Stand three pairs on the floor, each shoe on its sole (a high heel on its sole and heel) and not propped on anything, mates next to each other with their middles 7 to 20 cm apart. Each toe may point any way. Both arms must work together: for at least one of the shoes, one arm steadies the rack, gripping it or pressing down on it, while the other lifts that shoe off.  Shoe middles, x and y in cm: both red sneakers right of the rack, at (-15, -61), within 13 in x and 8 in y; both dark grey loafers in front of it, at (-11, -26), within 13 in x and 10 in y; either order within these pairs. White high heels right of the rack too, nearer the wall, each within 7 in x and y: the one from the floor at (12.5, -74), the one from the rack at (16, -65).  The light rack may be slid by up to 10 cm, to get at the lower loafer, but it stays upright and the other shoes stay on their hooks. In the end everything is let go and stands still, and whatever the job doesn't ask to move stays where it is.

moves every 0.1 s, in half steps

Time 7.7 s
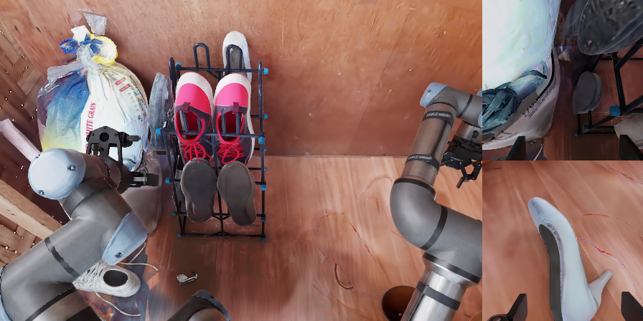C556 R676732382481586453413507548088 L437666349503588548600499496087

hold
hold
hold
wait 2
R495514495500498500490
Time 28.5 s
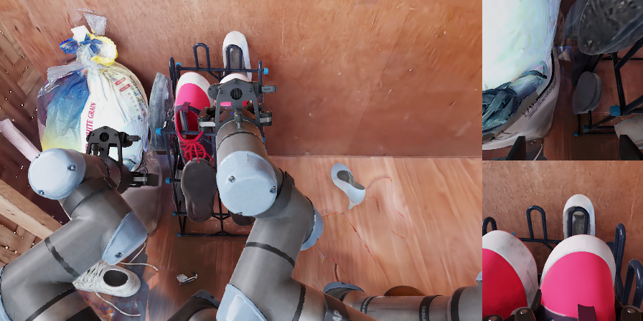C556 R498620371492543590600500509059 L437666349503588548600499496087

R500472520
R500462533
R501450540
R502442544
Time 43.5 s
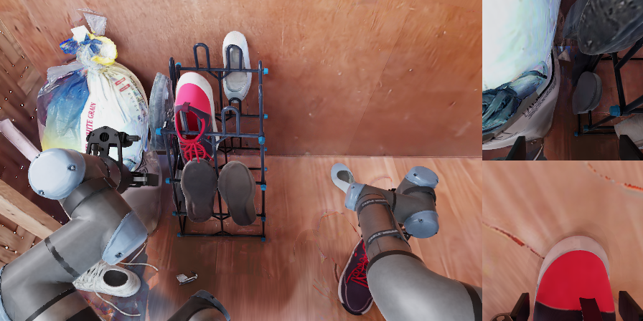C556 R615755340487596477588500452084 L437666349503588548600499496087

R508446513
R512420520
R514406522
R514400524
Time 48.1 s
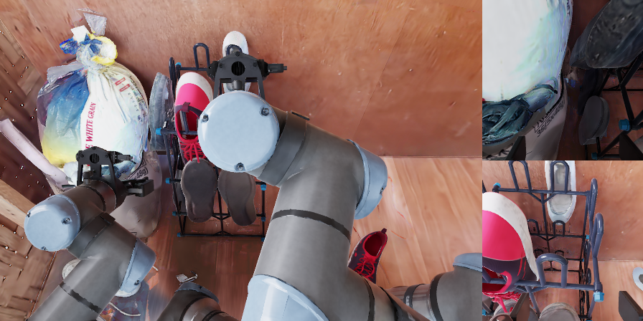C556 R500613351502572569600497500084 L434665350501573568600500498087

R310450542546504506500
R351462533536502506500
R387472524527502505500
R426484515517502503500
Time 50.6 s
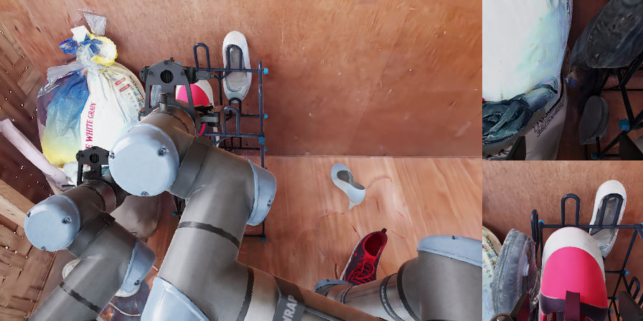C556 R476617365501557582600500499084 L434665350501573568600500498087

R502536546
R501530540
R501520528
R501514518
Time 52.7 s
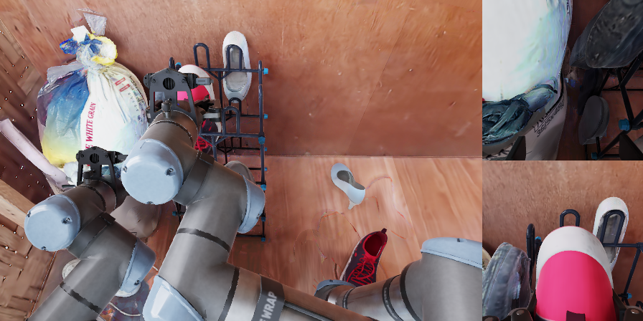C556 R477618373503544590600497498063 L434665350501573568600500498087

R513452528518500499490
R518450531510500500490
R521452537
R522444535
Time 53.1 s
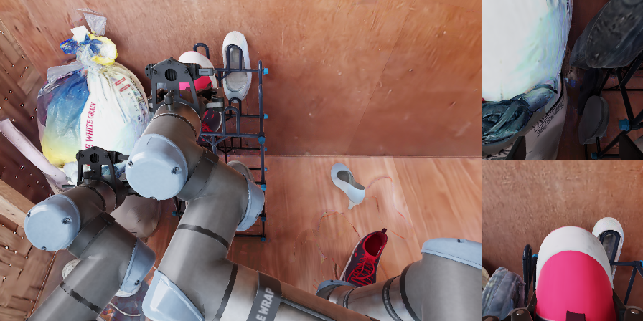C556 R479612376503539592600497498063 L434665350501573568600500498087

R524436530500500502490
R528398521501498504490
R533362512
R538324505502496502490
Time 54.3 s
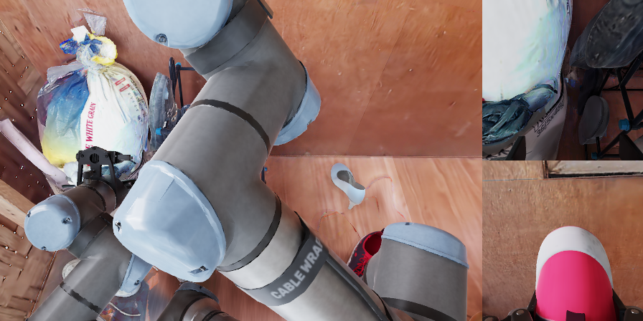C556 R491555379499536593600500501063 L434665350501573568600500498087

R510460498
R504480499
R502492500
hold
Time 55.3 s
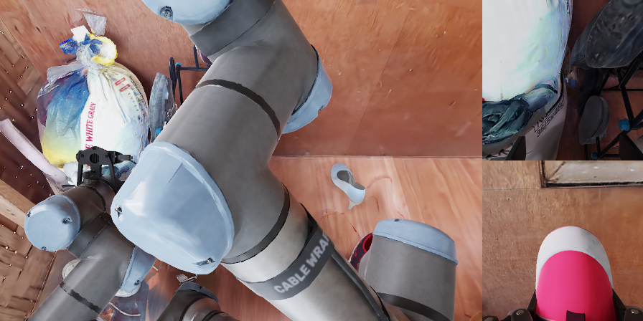C556 R493551379499536593600499501063 L434665350501573568600500498087

R626508502496500503490
R667510505494502501490
R698512505494502501490
R714520503492504501490
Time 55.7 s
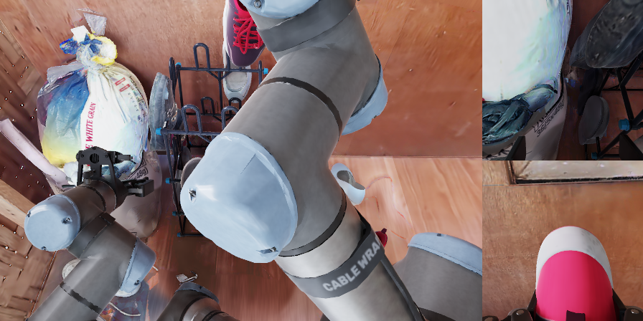C556 R511552380500538592600500500063 L434665350501573568600500498087

R721528499488504502490
R718552492482508503490
R713574484475508507490
R694608473465512508490
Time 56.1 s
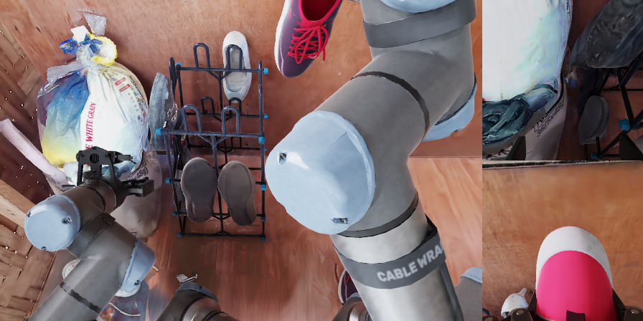C556 R538558380502545589600501498063 L434665350501573568600500498087

R677636464457514512490
R646666456450516513490
R623686448444518514490
R602700443440520515490
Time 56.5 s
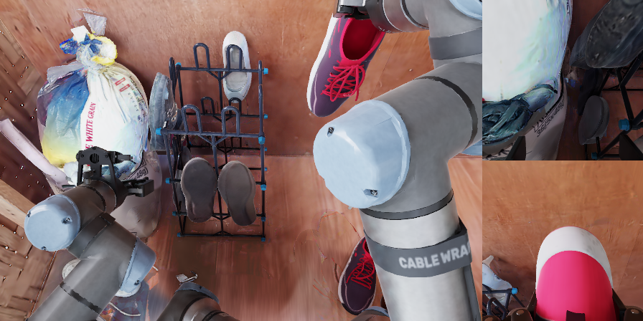C556 R555574376504559580600504492063 L434665350501573568600500498087

R587710440436520517490
R576714438436522517490
R572716436434522518490
R570718435434522518490
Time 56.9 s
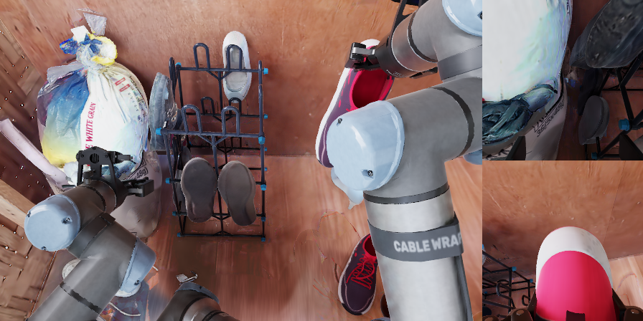C556 R567602369506581559598507481063 L434665350501573568600500498087

R568718435434522518490
R567718433434522518490
R566718435434522518490
R566718435434520518490
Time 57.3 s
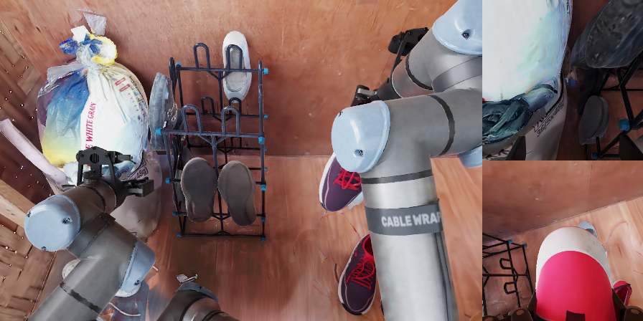C556 R575628361504594534595507470063 L434665350501573568600500498087

R564718436434520518490
R560720438436518517490
R556720439438518517490
R547722443444516516490
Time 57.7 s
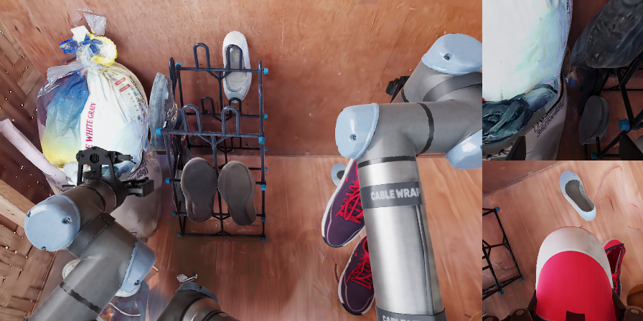C556 R582655354498600507592504461063 L434665350501573568600500498087

R541724446448514515490
R530726452454512514490
R523728455458510514490
R511730461464506513490
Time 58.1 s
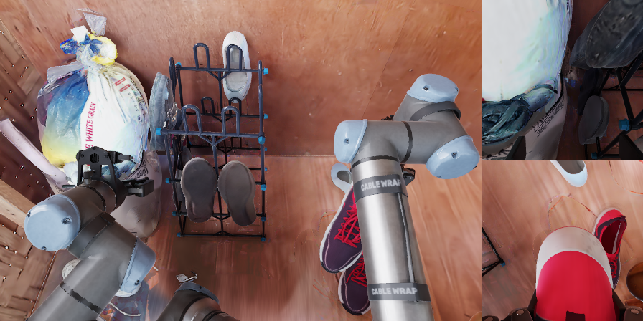C556 R586678349493599489590502456063 L434665350501573568600500498087

R504732465468504512490
R498732468472502511490
R492732469475502510490
R491724473479502510490
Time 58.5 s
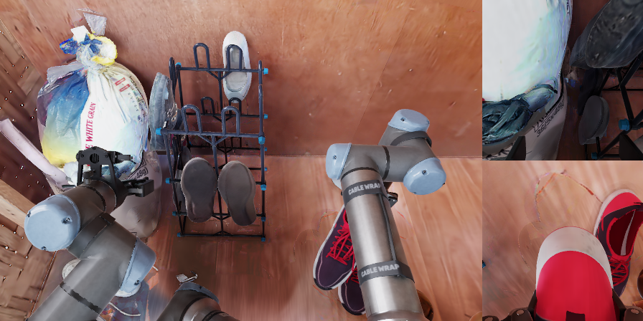C556 R587710345487596475589500455063 L434665350501573568600500498087

R491716475481502509490
R495696485485500507490
R499678494489500506490
R505652503492500503490
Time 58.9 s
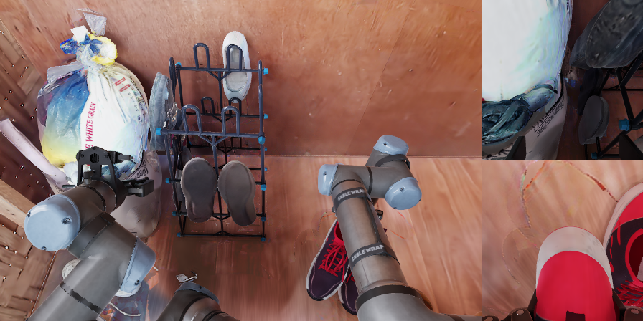C556 R586734344484594469589500454063 L434665350501573568600500498087

R506634509
R506608509
R506590509
R505568505
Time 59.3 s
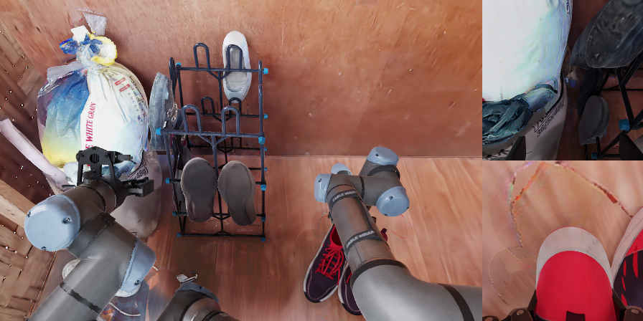C556 R587748345484593468589500454063 L434665350501573568600500498087

R503554504
R502536502
R502524500
R500514498
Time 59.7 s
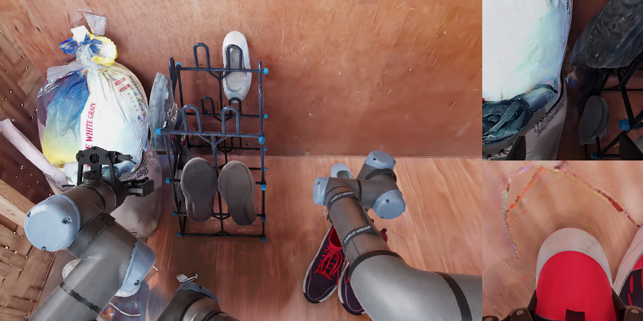C556 R587752346484593468589500454063 L434665350501573568600500498087

R500508498
R500506498
R500504498
hold
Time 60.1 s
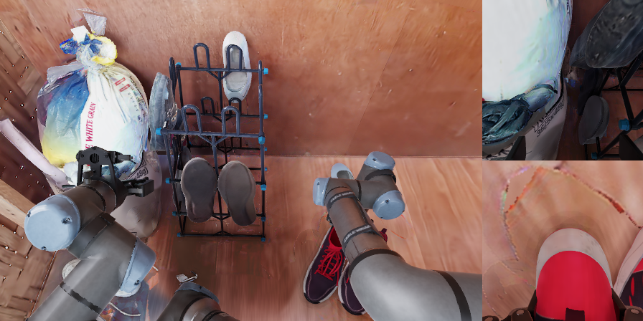C556 R587753346484593468589500454063 L434665350501573568600500498087

hold
hold
hold
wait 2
R500498500500500500519
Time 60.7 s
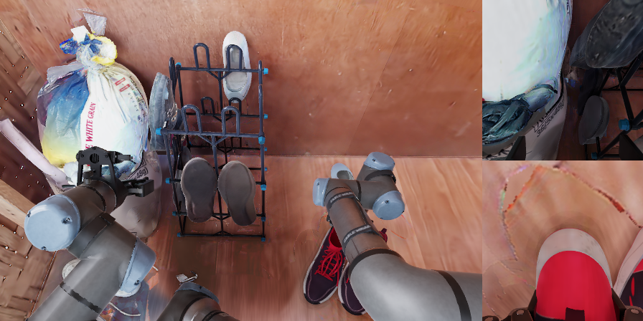C556 R587753345484593468589500454063 L434665350501573568600500498087

R500498500500500500519
R500498500500500500519
R500498500500500500519
R500486502500500500515
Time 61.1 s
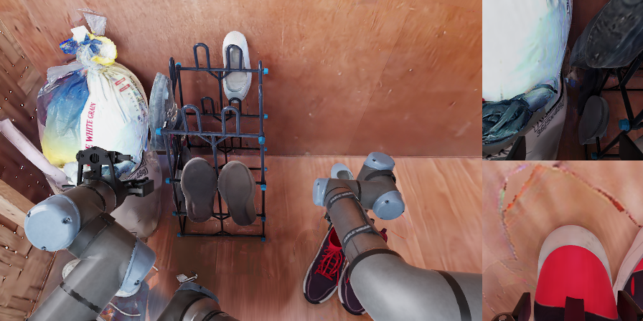C556 R587753345484593468589500454082 L434665350501573568600500498087

R503474506
R504444509
R506418513
R509404515
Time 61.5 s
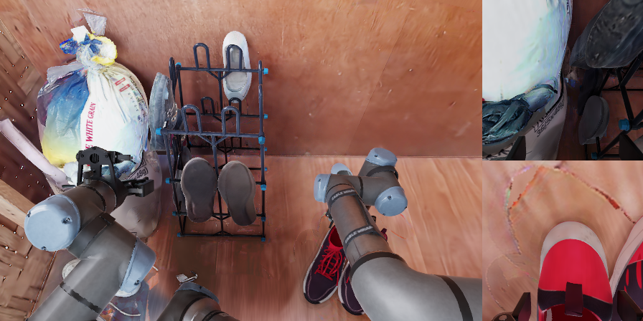C556 R587748346484593467589500454082 L434665350501573568600500498087

R509398515
R508414513
R506430511
R505454507
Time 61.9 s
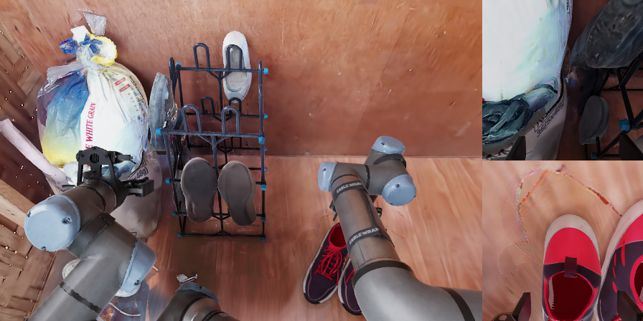C556 R588737348484593467589500454082 L434665350501573568600500498087

R503472506
R503484504
R502492502
R500496502
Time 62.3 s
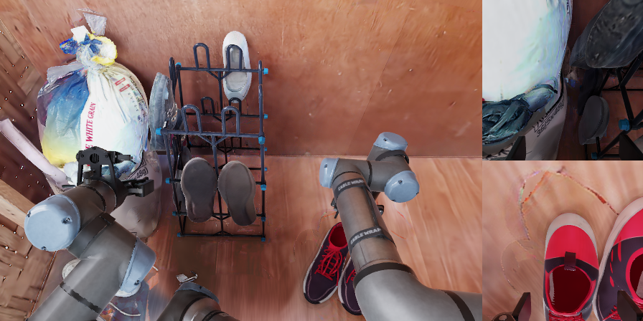C556 R588735348484593467589500454082 L434665350501573568600500498087

hold
hold
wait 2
R497486505504496499506
R493470507508494499506
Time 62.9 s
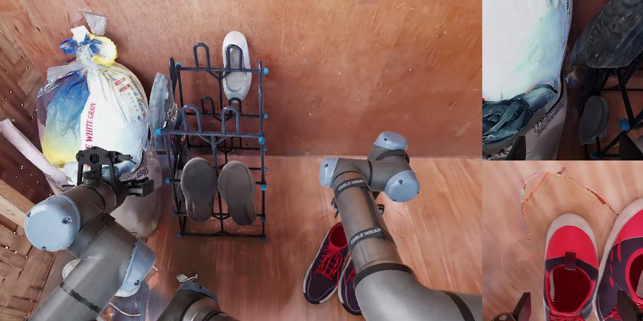C556 R588734348484593468589500455082 L434665350501573568600500498087

R483426521516484497506
R475386533526476495506
R467344544533466494500
R461316554539460493500
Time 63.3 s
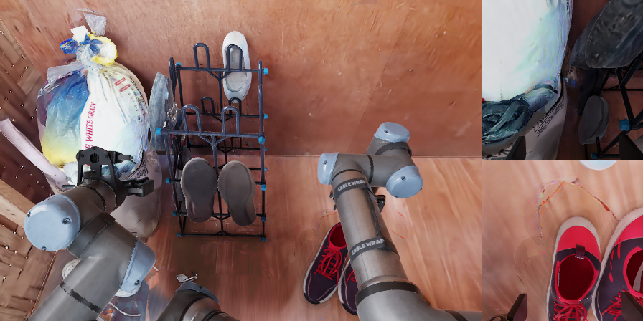C556 R586722352488596476593502463088 L434665350501573568600500498087

R458298558541458493500
R454288559543456492500
R452284559545456492500
R452282559545454492500
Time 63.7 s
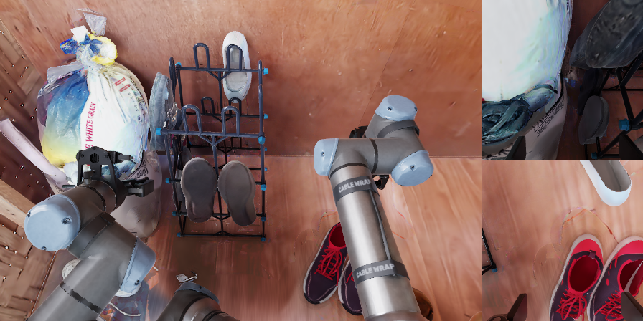C556 R581697360494599492598505481088 L434665350501573568600500498087

R450282560547456492500
R448280560548458494500
R443280559550462495500
R439282558552466497500
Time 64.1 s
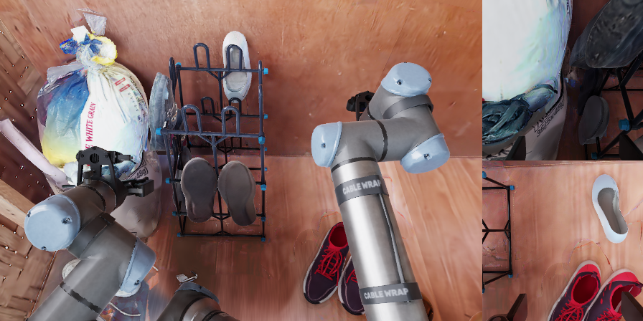C556 R575674366496600509600504498088 L434665350501573568600500498087

R435282554555470498500
R431282555557472500500
R426282552559476502500
R422282551562478503500
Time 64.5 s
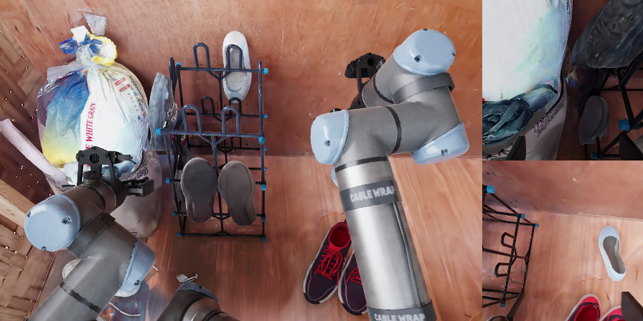C556 R566645374494594534599502512088 L434665350501573568600500498087

R416286552562482507500
R409288551565486509500
R392300558563490509500
R377312565563496511500
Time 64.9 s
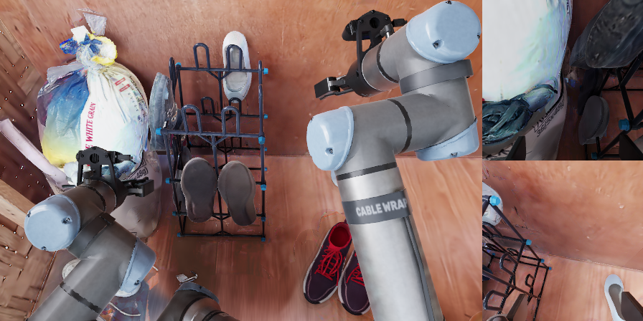C556 R555620381489582557598500519088 L434665350501573568600500498087

R353348575559502510500
R334378584552508509500
R317426590544516506500
R306466596536520506500
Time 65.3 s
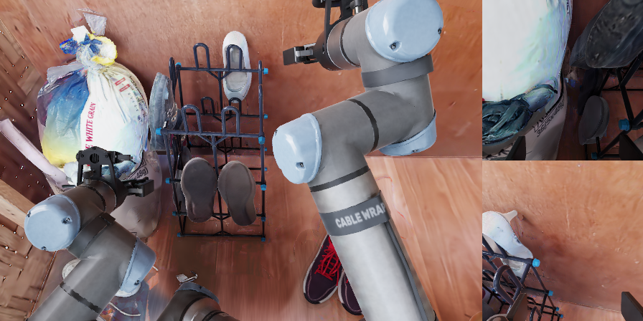C556 R537604391488566574599499516088 L434665350501573568600500498087

R302504596527524503500
R303530594521528502500
R320542585514526501500
R339546575511524502500
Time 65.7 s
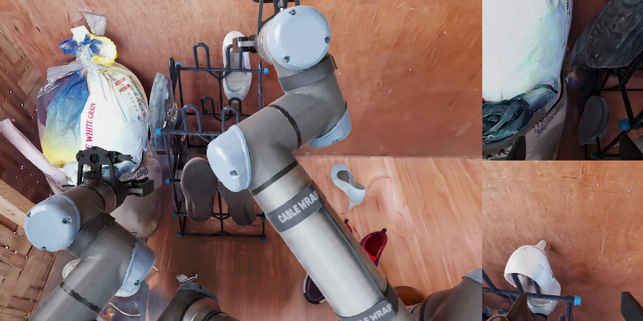C556 R514606402496559581600499506088 L434665350501573568600500498087

R374536557509518503500
R406528543506514501500
R438520527504510501500
R462512517502506500500
